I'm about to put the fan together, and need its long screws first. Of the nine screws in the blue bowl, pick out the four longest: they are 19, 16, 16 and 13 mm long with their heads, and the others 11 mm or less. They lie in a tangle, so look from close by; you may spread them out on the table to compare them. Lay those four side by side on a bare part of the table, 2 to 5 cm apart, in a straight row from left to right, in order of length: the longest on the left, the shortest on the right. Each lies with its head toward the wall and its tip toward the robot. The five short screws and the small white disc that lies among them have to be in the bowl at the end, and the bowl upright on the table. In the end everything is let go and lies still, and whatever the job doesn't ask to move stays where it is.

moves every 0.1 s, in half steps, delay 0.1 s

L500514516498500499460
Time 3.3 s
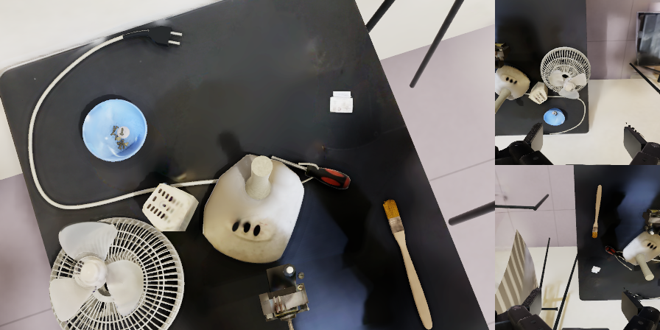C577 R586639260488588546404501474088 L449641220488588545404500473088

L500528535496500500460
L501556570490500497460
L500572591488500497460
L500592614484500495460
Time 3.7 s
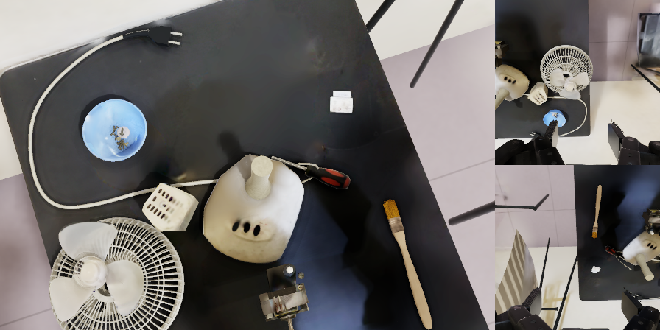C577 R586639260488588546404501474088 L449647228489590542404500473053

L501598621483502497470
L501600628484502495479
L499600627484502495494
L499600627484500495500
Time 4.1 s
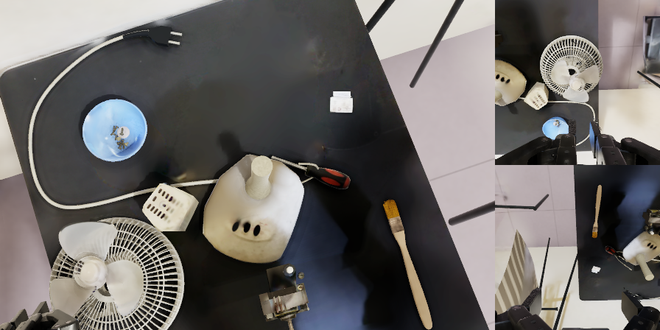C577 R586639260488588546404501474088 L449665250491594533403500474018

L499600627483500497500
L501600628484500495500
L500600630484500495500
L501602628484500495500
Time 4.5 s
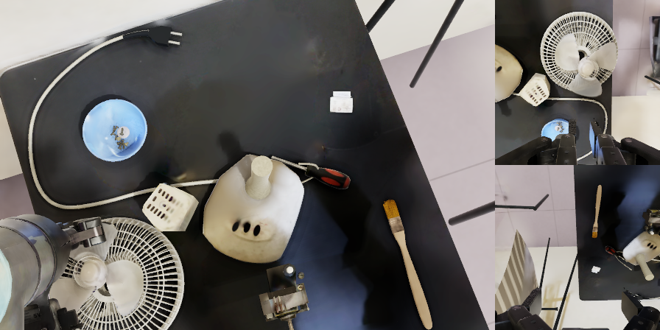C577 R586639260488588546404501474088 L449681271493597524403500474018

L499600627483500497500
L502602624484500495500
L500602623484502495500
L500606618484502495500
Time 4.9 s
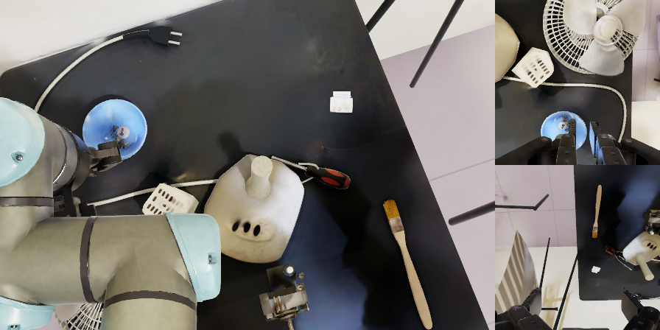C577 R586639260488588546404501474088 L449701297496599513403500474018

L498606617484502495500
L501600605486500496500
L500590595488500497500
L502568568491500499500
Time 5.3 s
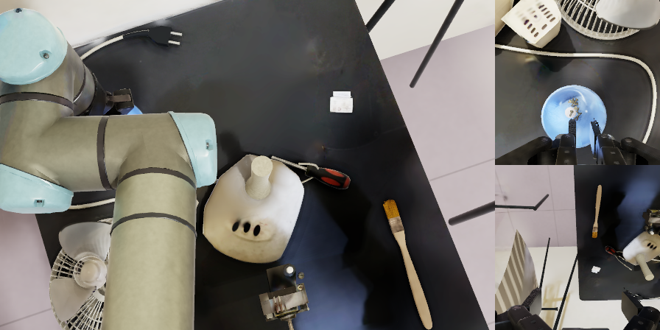C577 R586639260488588546404501474088 L449720317499600504403500475018

L500550551494500499500
L501524522
L501510510
hold
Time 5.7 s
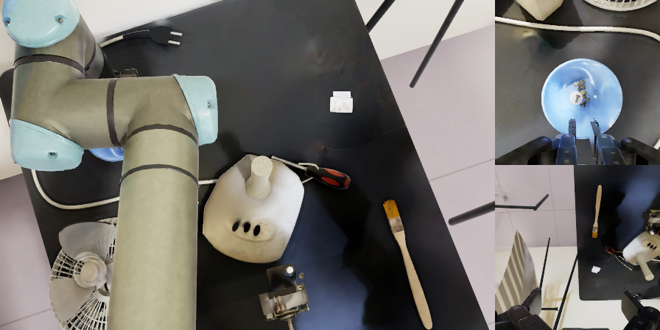C577 R586639260488588546404501474088 L449728326499600500403499475018

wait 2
L502498497504512498500
L504498493506524497500
L508498486515550495500
L513500482521564496500
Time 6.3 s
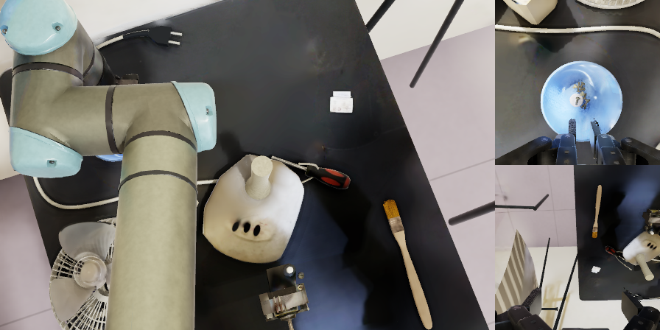C577 R586639260488588546404501474088 L449728325501600502402501481018

L515504479525574496500
L514508480523570500500
L511508485518554501500
L509506489513538501500
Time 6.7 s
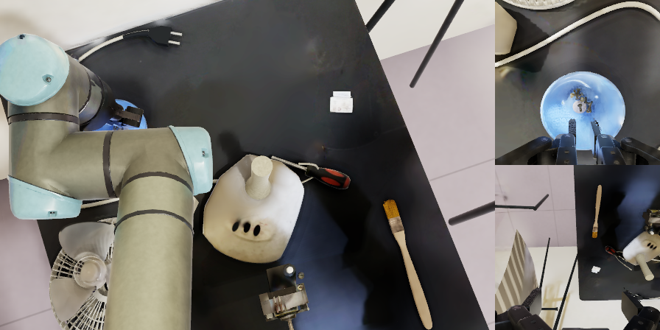C577 R586639260488588546404501474088 L452729322506599514403503524018

L503502495507516500500
L501500498504506500500
hold
hold
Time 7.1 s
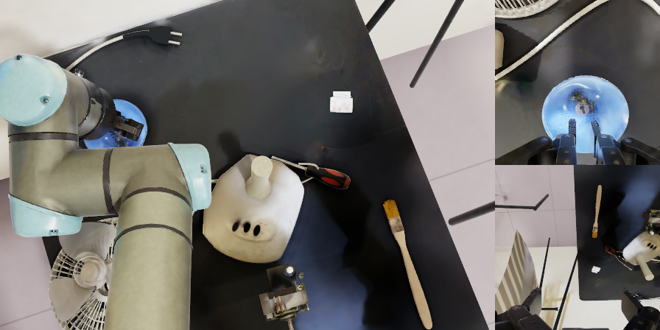C577 R586639260488588546404501474088 L453730320508598519408501539018

hold
hold
L500516500500500500492
L500536500500502500492
L500550500500502500492
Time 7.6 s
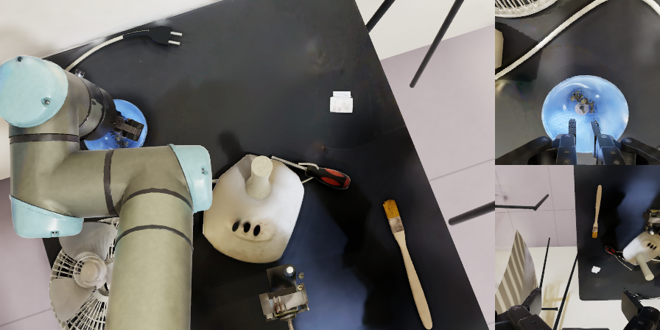C577 R586639260488588546404501474088 L453731320508598519408500539014

L500552500
L498540499
L499530497
L499518497
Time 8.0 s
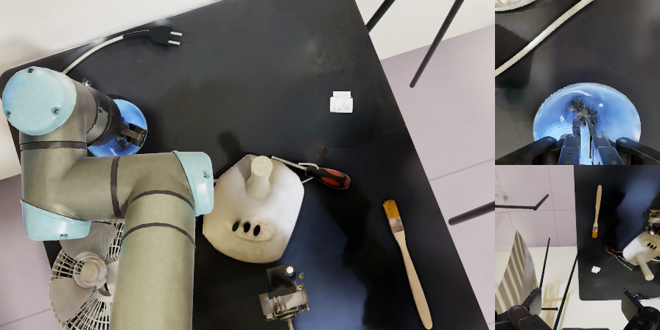C577 R586639260488588546404501474088 L453739321508598519408500540010

L500514500
L500510500
L500506500
hold
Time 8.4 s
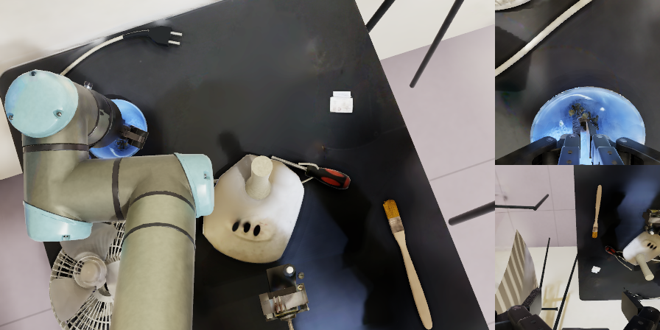C577 R586639260488588546404501474088 L453740320508598519408500540010

L500504500
L500504500
hold
hold
hold
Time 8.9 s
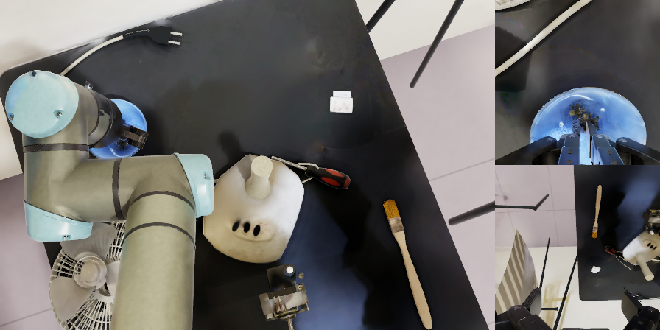C577 R586639260488588546404501474088 L453741320508598519408500540010

L500500500500500500491
L500500500500500500491
L500500500500500500491
L500500500500500500495
L500486500497500501495
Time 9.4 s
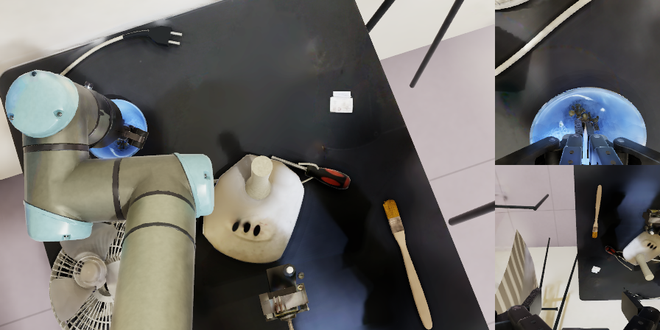C577 R586639260488588546404501474088 L453741320508598519408500540005

L498470499494500503495
L503442511481500509495
L507422523471500513495
L513436540472498512495
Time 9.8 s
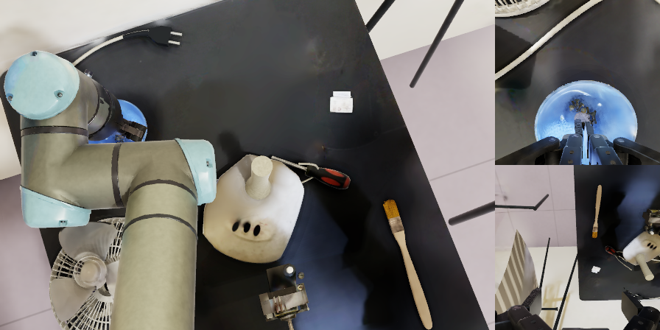C577 R586639260488588546404501474088 L453734321505599511408500540005

L515470541479498508495
L511494529491500504495
L505498512
hold
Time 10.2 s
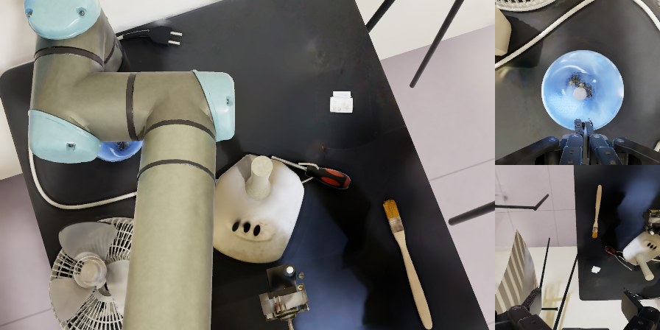C577 R586639260488588546404501474088 L455728328500600500408500539005

hold
hold
L507498500500514500495
L517498503500528500495
L533498508498556499495
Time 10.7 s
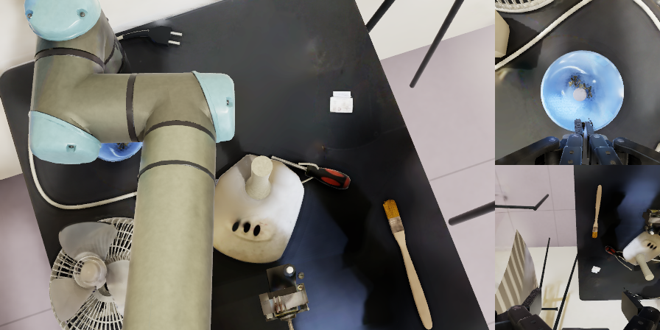C577 R586639260488588546404501474088 L456729328500600500410500544005

L544498512498574499495
L553502513498594499495
L557504513498600499495
L558504516498604499495
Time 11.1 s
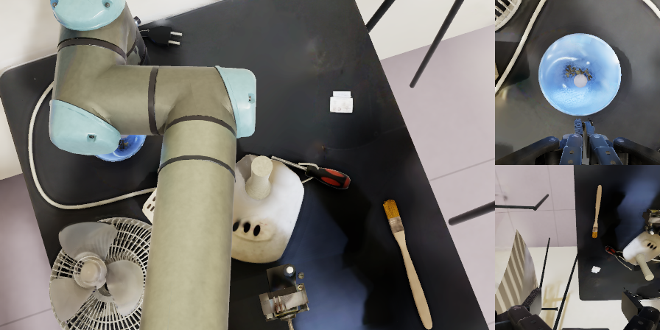C577 R586639260488588546404501474088 L464728329501600499440501580005

L558502516498604499495
L556502515499604497495
L557502513499604497495
L558504516499604497495
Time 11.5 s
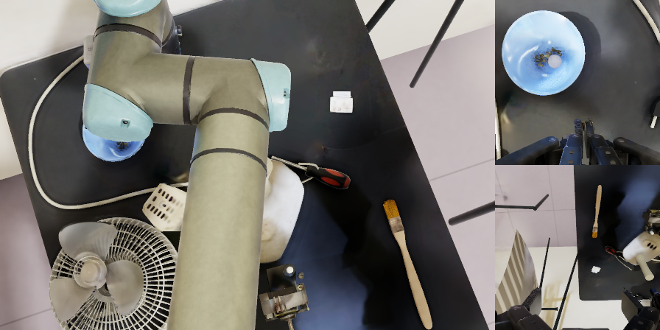C577 R586639260488588546404501474088 L473728332501600498494502600005

L561504515499604497495
L558502516498604496495
L559502514498604496495
L558502516499604495495
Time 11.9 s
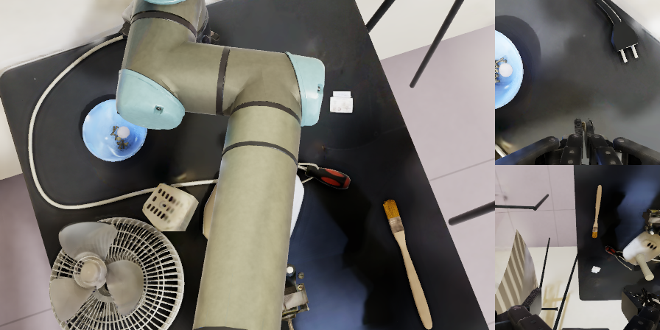C577 R586639260488588546404501474088 L484728335501600497564502577005

L559504514500604496495
L556514515500600496495
L556524512500596496495
L539550509499570497495
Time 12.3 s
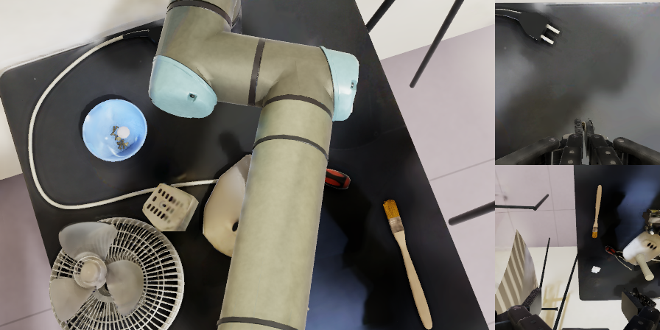C577 R586639260488588546404501474088 L495729337501600496597500523005

L526568506499548497495
L512564503498520499495
L506546501498508499495
L503526499
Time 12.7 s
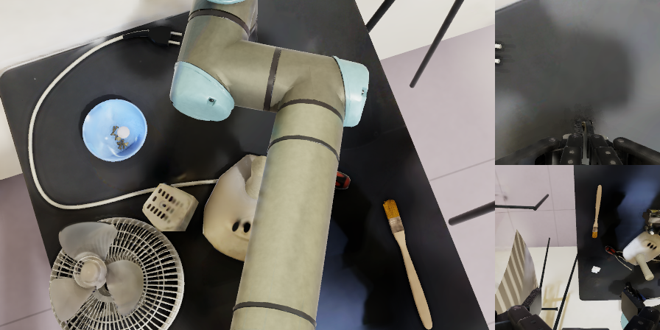C577 R586639260488588546404501474088 L499739338502600495600498495005

L502522501
L501514498
L501508498
L501504498
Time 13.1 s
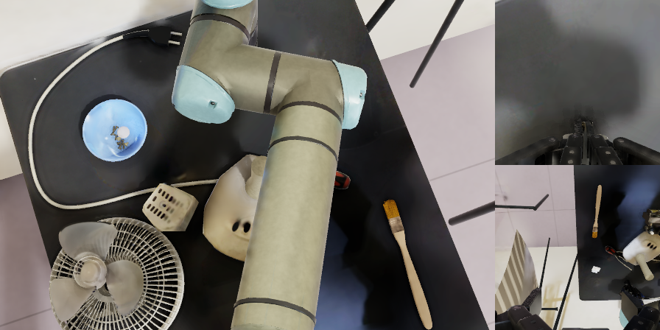C577 R586639260488588546404501474088 L499742339502600495600498495005

hold
hold
L500502500500500500514
L500502500500500500507
L500502500500500500507
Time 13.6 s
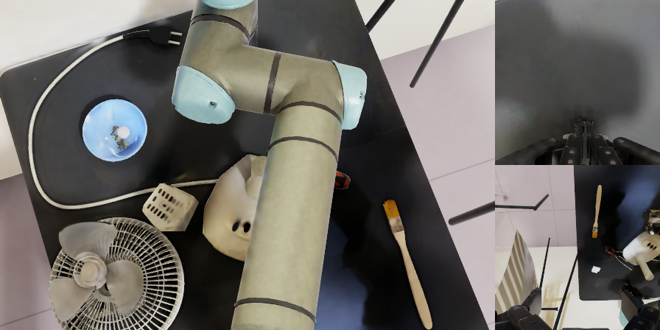C577 R586639260488588546404501474088 L499742338502600495600498495005

hold
L500482500500500500506
L500462500500500500506
L489426496502498501506
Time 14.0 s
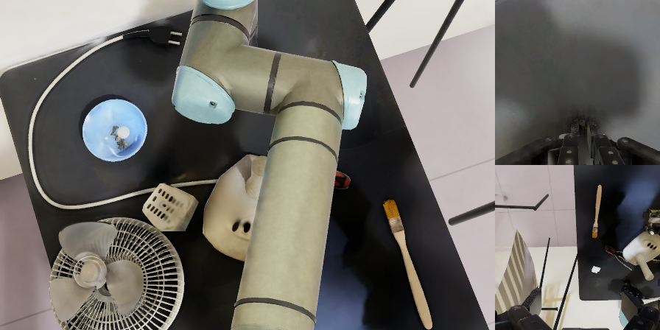C577 R586639260488588546404501474088 L499741338502600494600498495015

L478404494504496500500
L432422478510488503500
L396454464514482504500
L368482453516476505500
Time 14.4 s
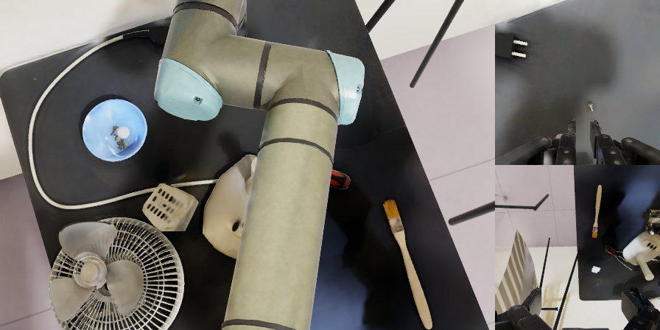C577 R586639260488588546404501474088 L492728336501600497600499500018

L368484453516476505500
L367498454516474505500
L369504455519476504500
L381512458517478503500
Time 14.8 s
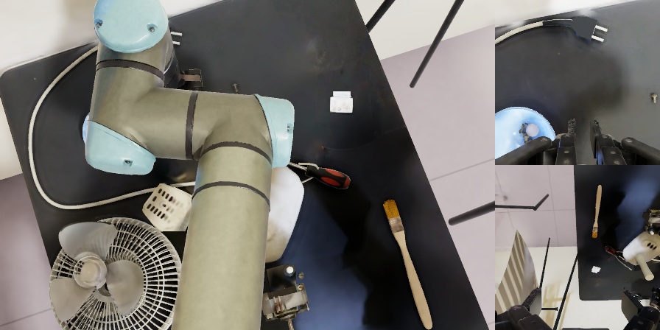C577 R586639260488588546404501474088 L468727327498600507599501515018

L392510462515480502500
L423508473511486502500
L444502481507490500500
L475498492
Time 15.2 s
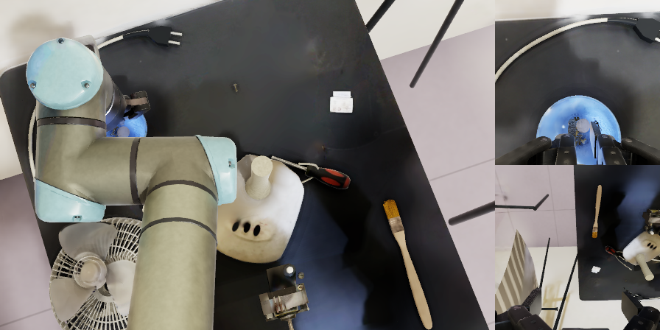C577 R586639260488588546404501474088 L451730321495599515597501526018

L488496497
L499496502
L499496502
L499496502
L499496502
L499496502
hold
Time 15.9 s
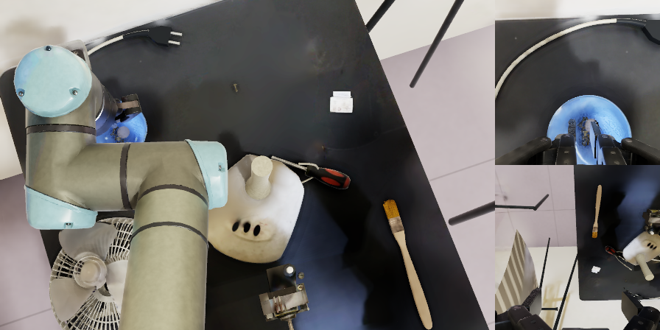C577 R586639260488588546404501474088 L448730320495599516596500527018

hold
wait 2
L500500500500500500506
L500502500500500500506
L499512502515494506495
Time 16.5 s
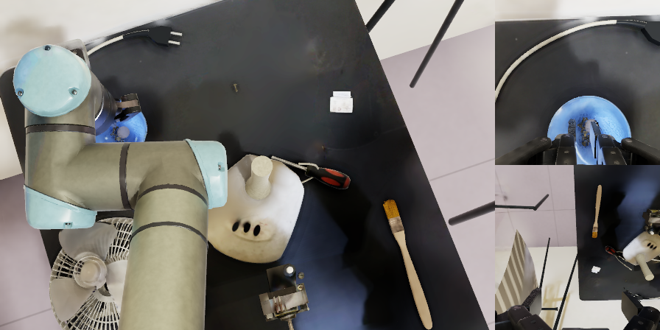C577 R586639260488588546404501474088 L448730320495599516596500527021

L498522503529488510490
L500542500532486512490
L499550502527488509500
L500546500516492505500
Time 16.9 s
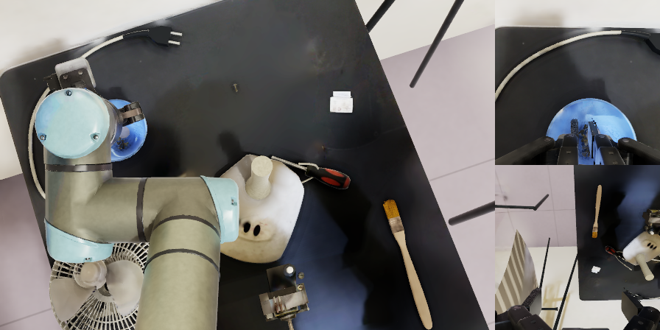C577 R586639260488588546404501474088 L448734321488594531594500534013

L501538498506496501500
L501524498
L501520498
L501512498
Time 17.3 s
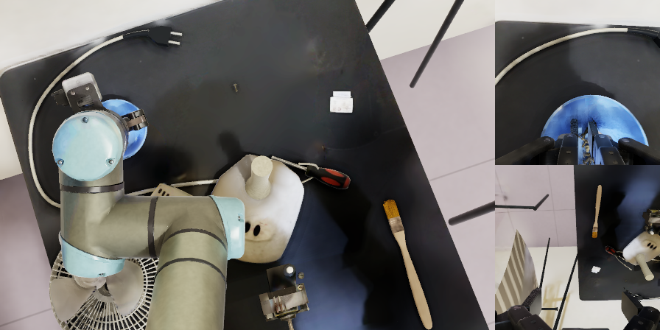C577 R586639260488588546404501474088 L448739321486593535593500536014

L501508498
L501506498
L501506498
L501504498
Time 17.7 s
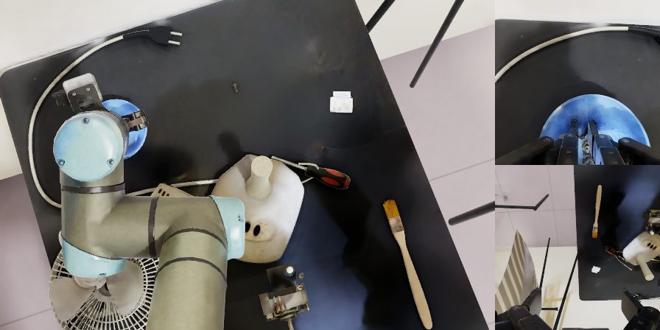C577 R586639260488588546404501474088 L448740321486593535593500536014

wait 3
L500502500
hold
hold
L500500500500500500487
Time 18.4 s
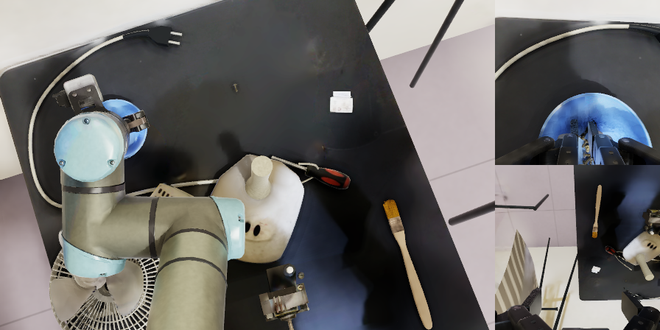C577 R586639260488588546404501474088 L448741321486593535593500536014

L500500500500500500487
L500500500500500500487
hold
L500488500497500498500
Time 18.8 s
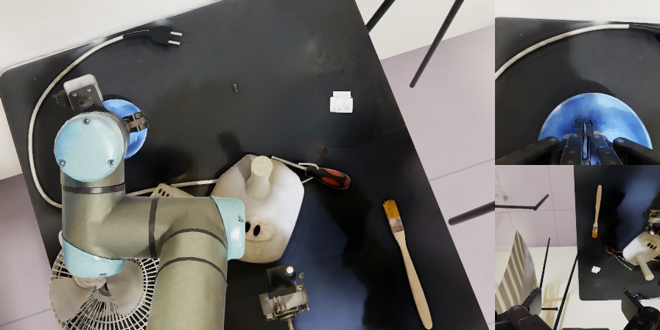C577 R586639260488588546404501474088 L448741321486593535593500536005

L501476498492500498500
L504448493474500489496
L507430488458500485496
L521434464455500483496
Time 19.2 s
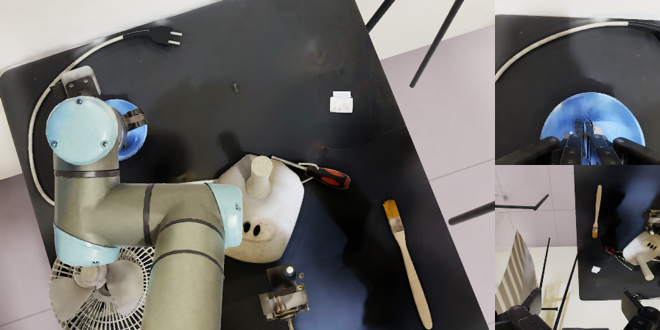C577 R586639260488588546404501474088 L449736320490596525593500536005

L534458439461500484496
L534482434474500489496
L527484453483500493495
L513492478494500499496
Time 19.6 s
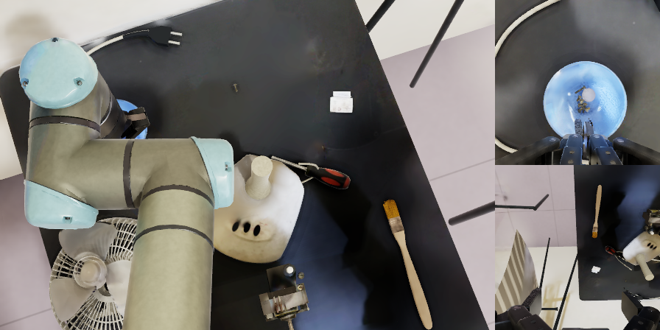C577 R586639260488588546404501474088 L454729310499600502593500536005

L505496491
L499496502
hold
hold
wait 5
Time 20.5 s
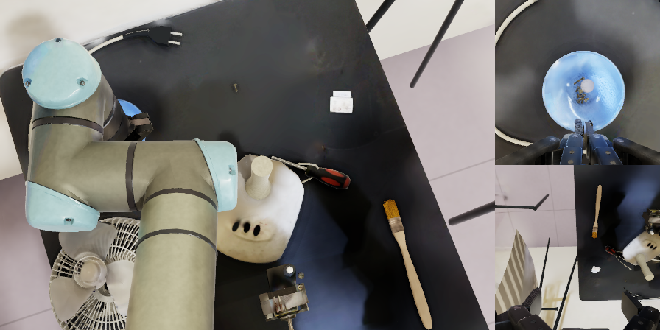C577 R586639260488588546404501474088 L455728308499600500593500536005

hold
L505500503498484499496
L509500508498468499496
L520502517498438499496
L527506521498420499496
L533504526498400499496
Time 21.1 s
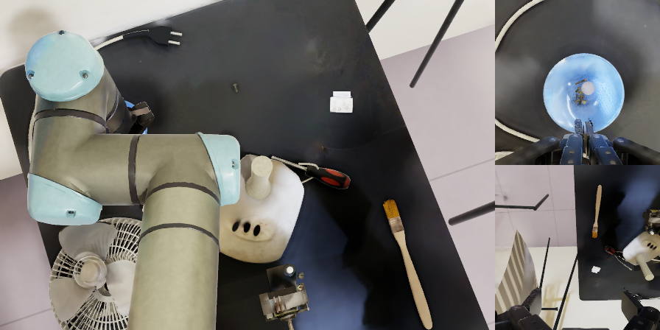C577 R586639260488588546404501474088 L457728310500600499581500558005

L533504526498394499496
L535504527497390501495
L535506527497390501496
L535506527497392501496
